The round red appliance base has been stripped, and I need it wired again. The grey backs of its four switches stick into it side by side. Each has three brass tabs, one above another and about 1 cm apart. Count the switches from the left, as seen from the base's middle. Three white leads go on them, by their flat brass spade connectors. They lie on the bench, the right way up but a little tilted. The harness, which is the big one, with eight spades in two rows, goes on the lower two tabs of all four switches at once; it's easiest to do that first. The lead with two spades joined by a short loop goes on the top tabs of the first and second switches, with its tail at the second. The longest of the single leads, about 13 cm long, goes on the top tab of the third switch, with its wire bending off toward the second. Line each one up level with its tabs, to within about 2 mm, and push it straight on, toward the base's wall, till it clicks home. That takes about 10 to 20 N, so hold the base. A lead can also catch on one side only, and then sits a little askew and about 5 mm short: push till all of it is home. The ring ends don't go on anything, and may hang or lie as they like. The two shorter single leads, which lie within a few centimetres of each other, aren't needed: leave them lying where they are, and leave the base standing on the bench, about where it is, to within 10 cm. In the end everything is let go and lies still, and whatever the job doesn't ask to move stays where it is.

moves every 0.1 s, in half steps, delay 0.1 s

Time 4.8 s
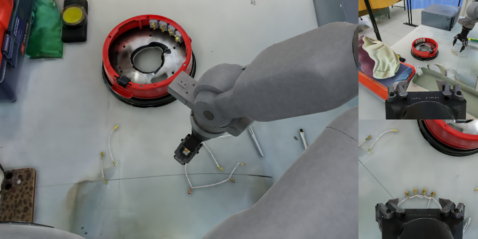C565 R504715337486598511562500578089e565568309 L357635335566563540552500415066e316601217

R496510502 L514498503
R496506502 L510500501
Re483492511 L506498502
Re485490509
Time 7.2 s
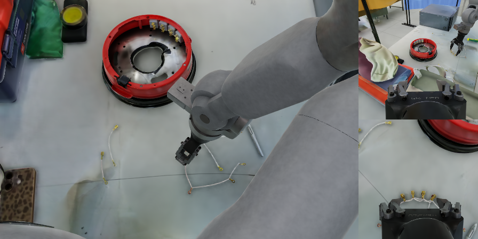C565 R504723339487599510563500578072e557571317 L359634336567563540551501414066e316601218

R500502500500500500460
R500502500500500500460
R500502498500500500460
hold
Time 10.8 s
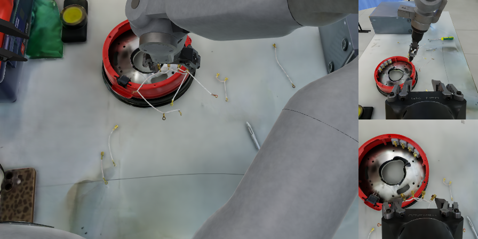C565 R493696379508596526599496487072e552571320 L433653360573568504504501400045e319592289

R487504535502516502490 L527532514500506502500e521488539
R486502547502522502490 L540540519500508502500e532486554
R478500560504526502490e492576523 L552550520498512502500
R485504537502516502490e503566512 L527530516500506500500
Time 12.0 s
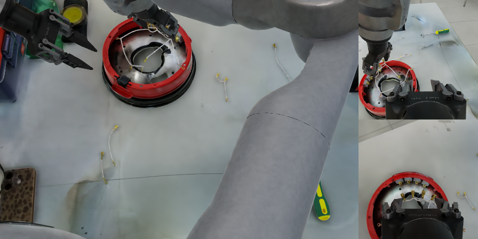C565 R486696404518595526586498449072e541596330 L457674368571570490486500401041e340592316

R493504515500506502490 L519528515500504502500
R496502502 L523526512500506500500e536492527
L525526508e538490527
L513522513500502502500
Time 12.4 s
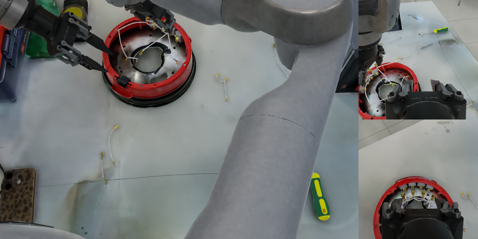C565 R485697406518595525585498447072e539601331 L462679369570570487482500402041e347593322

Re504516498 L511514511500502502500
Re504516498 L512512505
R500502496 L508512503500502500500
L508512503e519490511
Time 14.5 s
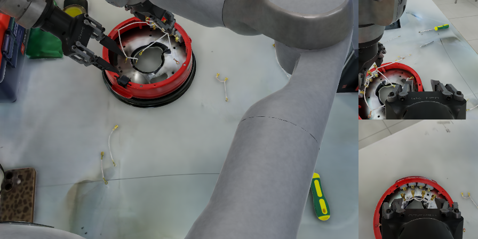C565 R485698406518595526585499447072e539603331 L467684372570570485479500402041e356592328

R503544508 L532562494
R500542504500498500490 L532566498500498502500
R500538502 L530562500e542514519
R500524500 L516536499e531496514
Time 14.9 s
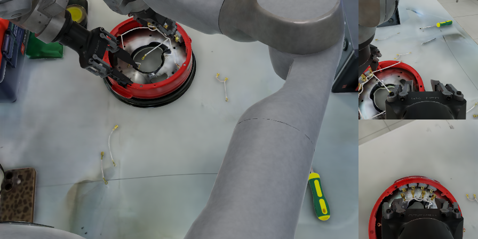C565 R486706407517595526585499448072e538607331 L474696371570570485479499402041e362596330

R498520500 L506530502
R498518502 L509530507
R500522500 L512536499
R500516502 L506526500e523496508
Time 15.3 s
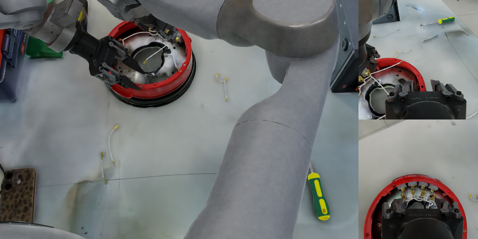C565 R486709407517595526585498448072e537609331 L476702370569570485479499402041e367597332

R498512502 L502520504e523488508
R498510502 L500518504
R498510500 L498518504
R498508500 L500516502
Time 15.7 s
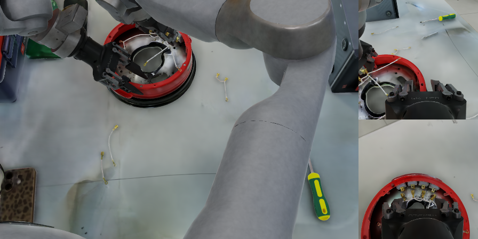C565 R486712407517595526585498448072e537610331 L476706371569570485480499402041e371597334

R498508500 L500514502e516492505
R498508502 L500514500e519486507
R498508502 L498510502
R498504502 L496506504502500500460
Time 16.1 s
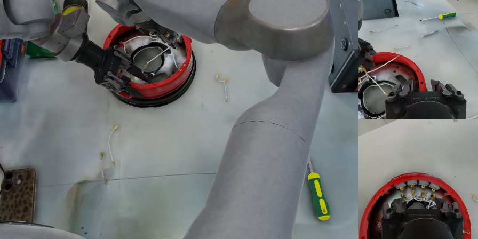C565 R486713407518595526585498448072e537610331 L477709370569570485479500402035e372597334

L500500504502500500460
L498502502500500500471
L498502502500500502487
L498502502500500502487
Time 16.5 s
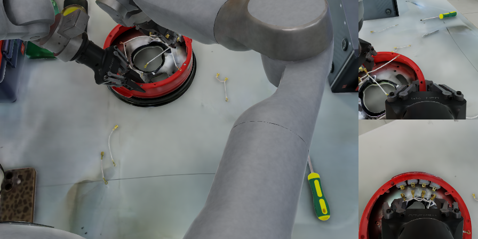C565 R486713407517595526585498448072e536610331 L477709371570570485480500402014e373597334

L498502500500500500487
L498504498
L496506498500500502490
L498506498e508492503
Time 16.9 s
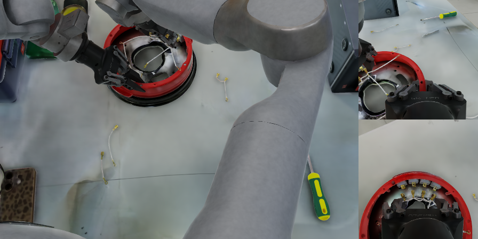C565 R486713407518595526585498448072e536611331 L477709371570570485480500402014e373596334

L498506498e508492501
L496506498
L496506498
L498506498
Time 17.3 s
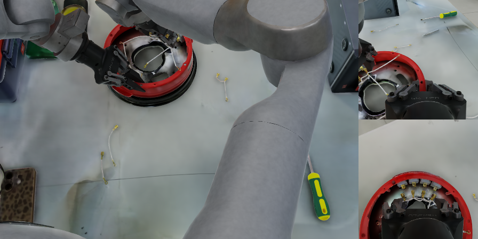C565 R486713408518595526585498447072e536611331 L477709371569571486480500402014e373596335

L498506498
L498506498
L498506498
R504500504500502498490 L498506498
R509500509500504498490 L498506498
R509500507 L498506498
R506502506 L498506498
R504502502 L498506498
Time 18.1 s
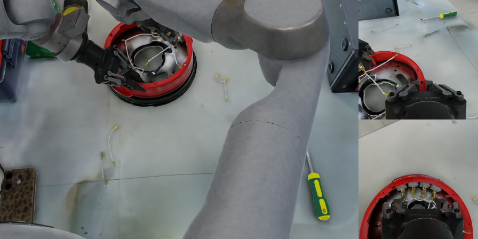C565 R487713409519595526584498446072e535611331 L477709371569571486480500402014e374595335

R502502502 L498506498e512488503
R504500504 L496506494e514486503
R509498507 L495508492
R515494511502502500490 L493510486496502502490
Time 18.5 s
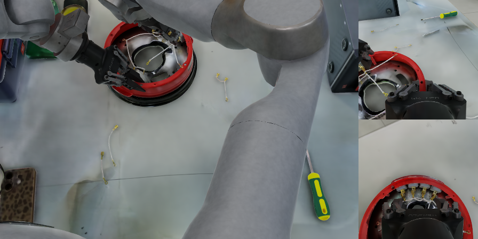C565 R488713410519595525584498446072e535611331 L477709371570570486480500402014e375594335

R519490517504504498490 L492512481494504502490
R526486522506504496490 L490516477494504502490
R532484526506504496490 L490518471494504504490
R530484526506504496490 L490518469494504504490
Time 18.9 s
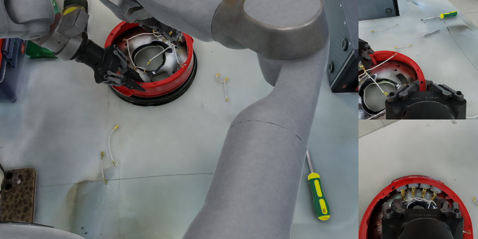C565 R488713410519595525584498446072e535611331 L476709371570570486480500402014e375594335

R532480530508504495490 L489520465492504505490
R534478531508504495490 L489520463492506505490
R537476533508506495490 L487522459492506505490e510496503
R537476533508506495490 L487522459492506505490e510496503
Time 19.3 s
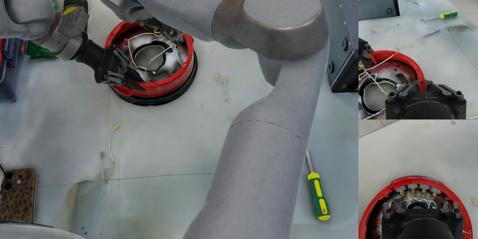C565 R489713410519595525584498446072e535610331 L477708371570570486480500402014e376593335

R539476535510506495490 L487524457492508507490
R543476537510506495490 L486524453490508507490
R545474541510506493490 L486526451490508505490
R543474539510506493490 L486526449490508505490
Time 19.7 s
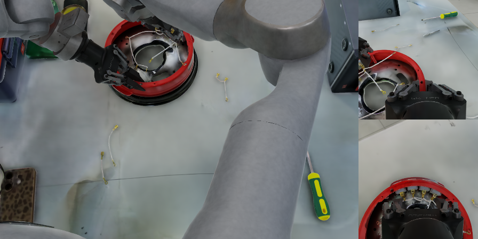C565 R489713411519595526584498445071e536610331 L477708371570570486480500402014e376593335

R541474537510506493490 L484526449490508505490
R541476537510504493490 L484526449490508507490
R541476537510504493490 L484526449490508507490
R541476537510504495490 L484526449490508507490
R541476535510506495490 L484526449490508507490
R541476535508506493490 L484526449490508505490
R543476535508506493490 L484526449490508505490
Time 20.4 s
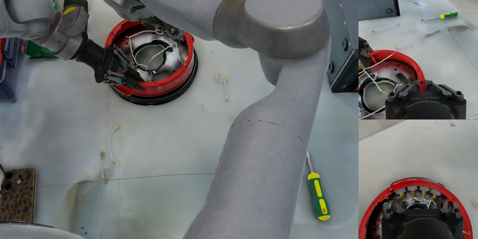C565 R489713411519595526584498445071e536610331 L477708372570570486480500402014e377593335

R541476537510504493490 L484526449490508507490
R541476535510504495490 L484526449490508507490
R541476535510504495490 L484526449490508507490
R543476535510506493490 L484526449490508507490
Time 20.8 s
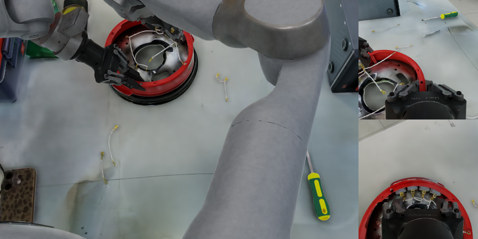C565 R489713411519595526584498445071e535610331 L477708372570570486480500402014e376593335

R543476535508506493490 L484526449490508505490
R541476535508506493490 L484526449490508505490
R541476535510504493490 L484526449490508507490
R541476535510504493490 L484526449490508507490
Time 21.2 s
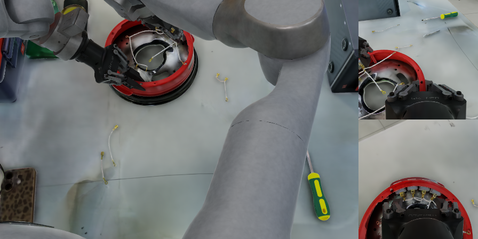C565 R489713411519595526584498445071e535610331 L477708372570570486480500402014e377593335

R541476535510504493490 L484526449490508507490
R541476535510506493490 L484526449490508507490
R541476535510506493490 L484526449490508507490
R528482524506504496490 L489520465492506505490
R517490513504502498490 L494514480496504504490
R506494506502500498490 L499510492498502502490
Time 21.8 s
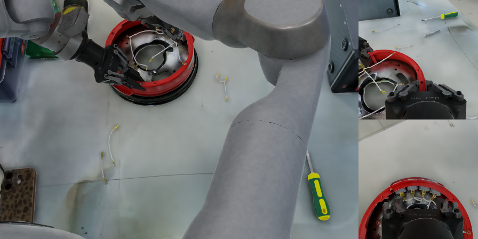C565 R490713411520594526583498445071e535610331 L477708372570570486480500402014e377593335

R498498498500500498490 L502506504500500502490
R498498498500500500514 L500506502
R498498500500500500511 L500506498
R498498498500500500509 L500506498
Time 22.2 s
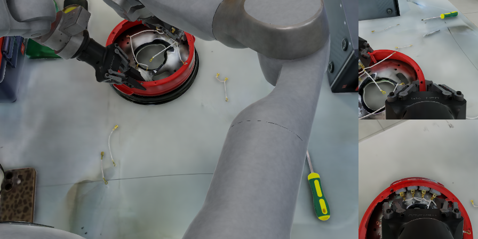C565 R490713411520594526583498445080e535610331 L477709372569571485480500402014e377593336

L498506498
L498506498
L498506498
L498506498
R498482496 L498506498
R493466490 L498506498
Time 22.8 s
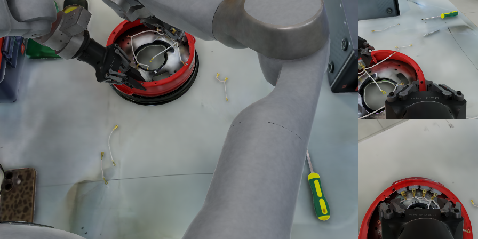C565 R490712410521594526583497445081e536609331 L477709372569571485480499402014e377593336

R491444487 L498506498
R492434479498498502500 L498506498
R495452486 L498506498
R525472480494500504491 L498506498
